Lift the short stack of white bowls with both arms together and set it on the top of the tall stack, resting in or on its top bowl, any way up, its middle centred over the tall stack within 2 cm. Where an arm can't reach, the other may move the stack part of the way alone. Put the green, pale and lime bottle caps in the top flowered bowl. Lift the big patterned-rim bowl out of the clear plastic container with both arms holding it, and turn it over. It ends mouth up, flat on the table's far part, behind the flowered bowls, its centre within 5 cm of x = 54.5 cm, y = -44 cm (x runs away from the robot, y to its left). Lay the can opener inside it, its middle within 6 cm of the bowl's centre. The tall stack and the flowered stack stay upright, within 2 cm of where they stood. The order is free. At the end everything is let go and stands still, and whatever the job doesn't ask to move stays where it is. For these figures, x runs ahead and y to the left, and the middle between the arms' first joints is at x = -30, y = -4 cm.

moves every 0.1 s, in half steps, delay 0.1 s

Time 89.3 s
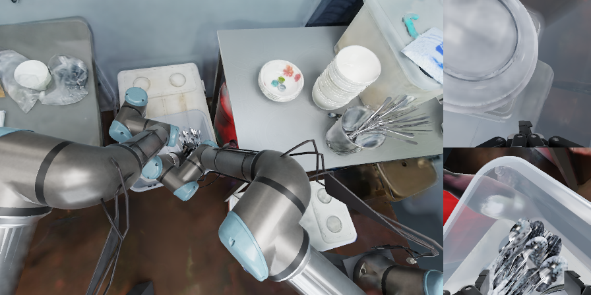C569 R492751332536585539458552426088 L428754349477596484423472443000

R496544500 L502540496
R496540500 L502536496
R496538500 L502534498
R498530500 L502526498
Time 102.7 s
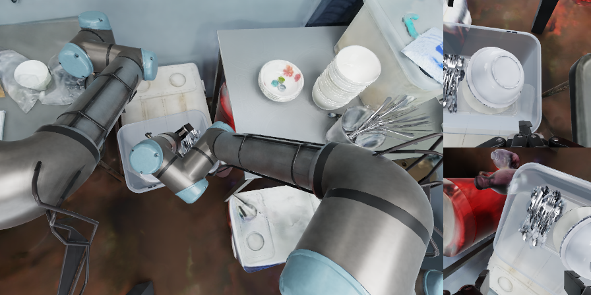C569 R483693332515584551429545446088 L430697357502594467408489463000

hold
hold
hold
hold
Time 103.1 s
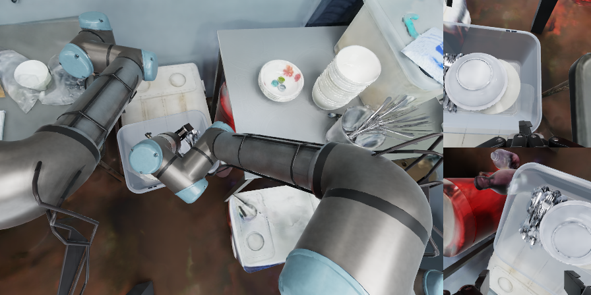C569 R483694332515584551429546446088 L430697356502594467408489463000

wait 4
R502532496496502500500
R514616485483510494500
R532720467465522488500
R530704467467522488500
R552762448458530483500
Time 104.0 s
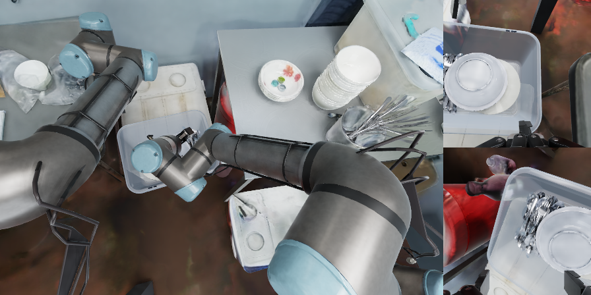C569 R485705331519587546428544446088 L430697356502594467408489463000

R543700457467524486500
R557722442464528482500
R555692444470526484500
R543644455477520487500
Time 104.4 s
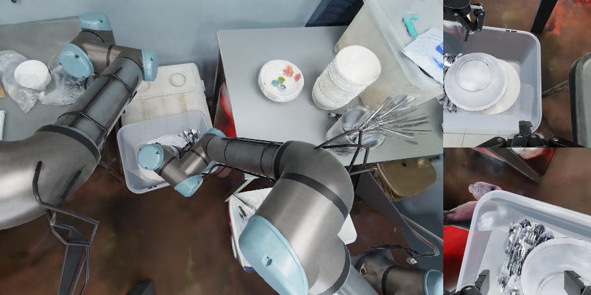C569 R490732325529591529425540448088 L430697356502594467408489463000

R530594469485514492500
R518552482493508495500
R509526491496504498500
R505512494
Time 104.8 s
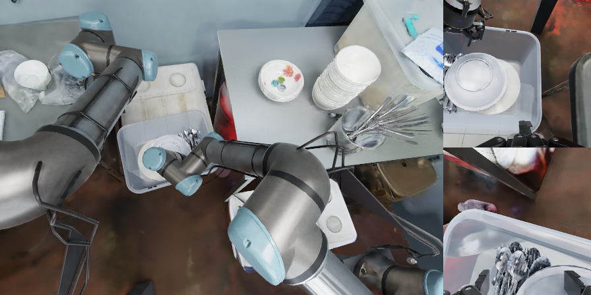C569 R494746321534592520423540450088 L430697356502594467408489463000

R502506498
hold
hold
hold
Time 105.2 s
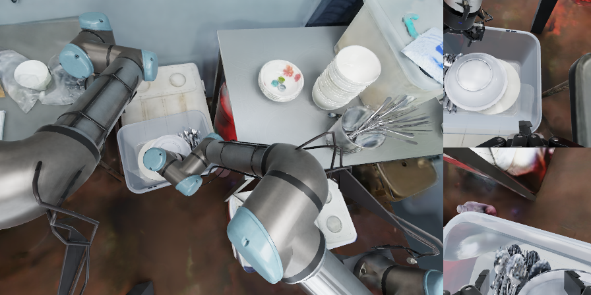C569 R495747321535592519423540451088 L430697356502594467408489463000

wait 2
L506514503
L517552508503500506500
L537606514509502513500
L556664518516504520500
L571710514521506525500
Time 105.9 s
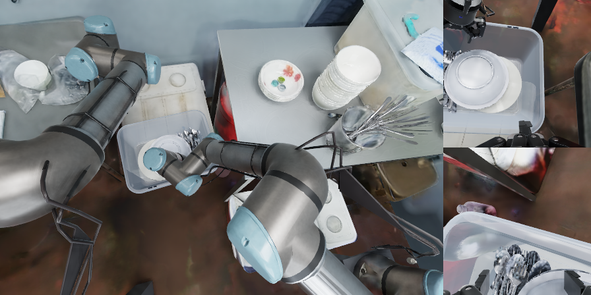C569 R495748321535592519423540450088 L432702357500595468408488463000

L580732507525506527500
L579732499527506527500
L571708492526504523500
L556662488520504518500
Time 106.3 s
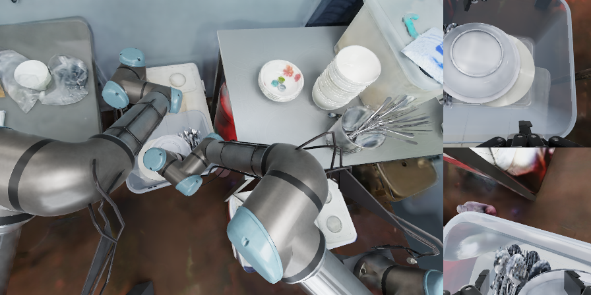C569 R495748321535592519423540450088 L441728359489597478409481464000

L537608490515502512500
L521564492507502507500
L511534493
L504518496
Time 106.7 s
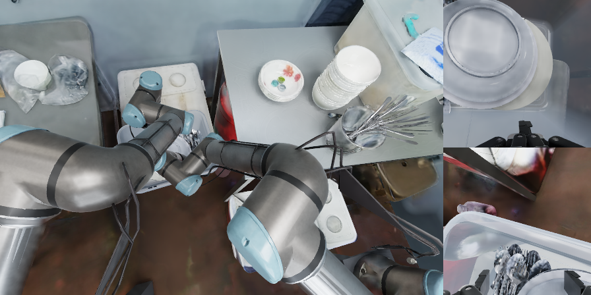C569 R495747321535592520423540450088 L446743358483597485409479464000

L502510496
L500508498
L500504498
hold
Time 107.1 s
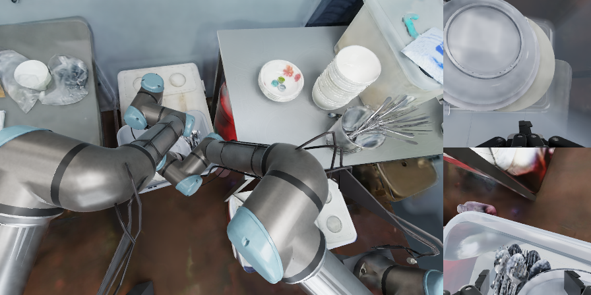C569 R495747321535592520423540450088 L446745358483597485409478464000

hold
hold
hold
R507508505502498498487
R515516510507498495487
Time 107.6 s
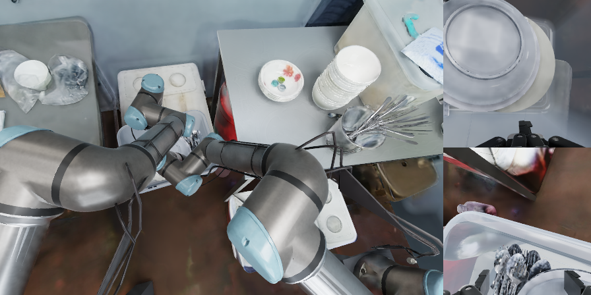C569 R495747321535592520423540450088 L447745358482597485409478464000

R522524515509496493487
R530532516511496489490
R532536518511494489493
R534536518511494489500
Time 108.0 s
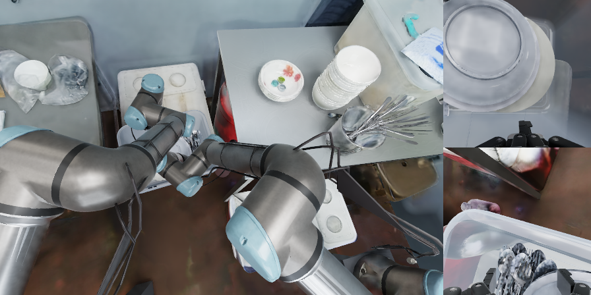C569 R497749323537590523424543451075 L446745358482597485409478464000

R534536518513494489500
R530532518511494489500
R523536513509496493500
R515538506505498494500
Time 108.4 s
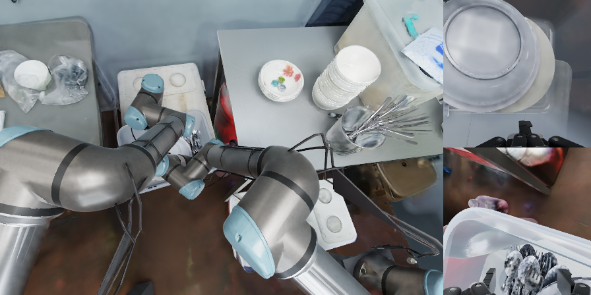C569 R501753325540587529427549452075 L446745357482597485409478464000

R508538503
R502538502
R500530500
R500526500
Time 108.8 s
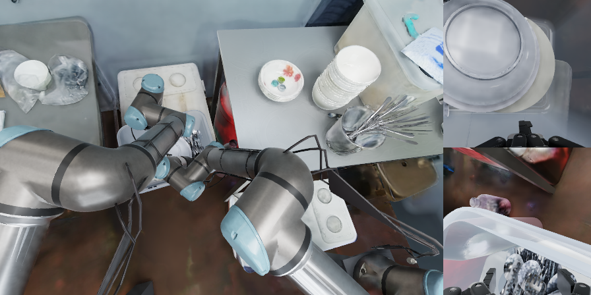C569 R502757326541586530429551452075 L447745357482597485409478464000

R498522500
R496518502
R492512501
R488510501
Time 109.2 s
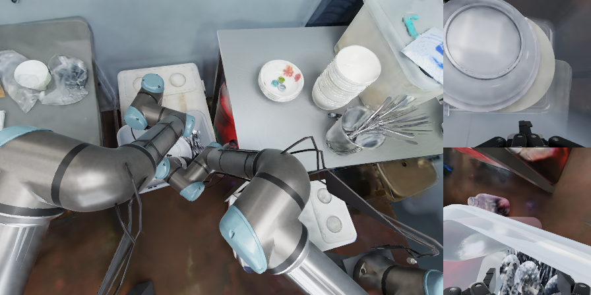C569 R502759326541586530429551452075 L447745358482597485409478464000

R486506500
R488506499
R488504499
R488504499
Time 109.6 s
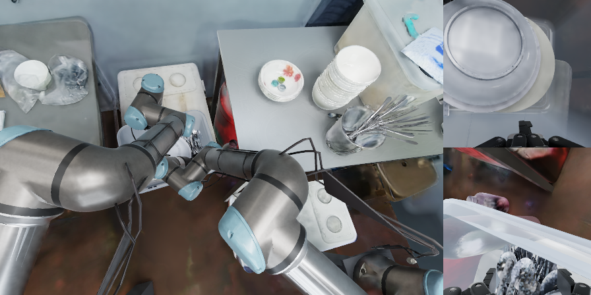C569 R500760326541586530429551452075 L447745358482597485409478464000

R488504499
R490504497
R490504497
R490504497
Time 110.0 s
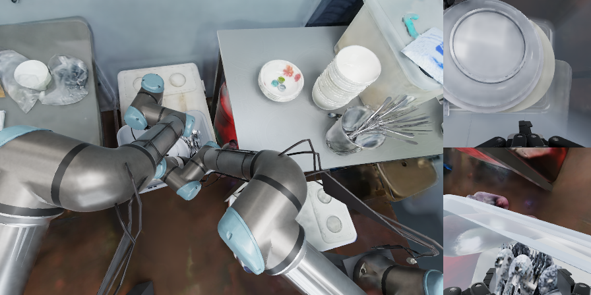C569 R499760326541586530429551452075 L447745358482597485409478464000

R490506497
R492506497
R492506497
R494504497
